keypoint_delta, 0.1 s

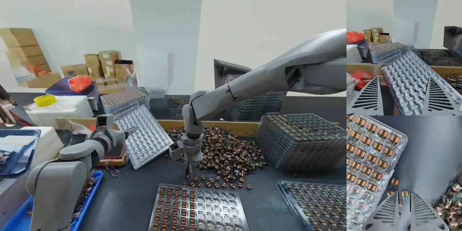R 80 573 430, 0 100 0, -33 0 94, 29. L -243 397 566, 0 34 94, 100 0 0, 119. Base. Camera 600, 0 50 87, 100 -1 0

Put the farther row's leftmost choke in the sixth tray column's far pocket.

R500503500502500495499500503 L500500500500500500500500500 B500500500
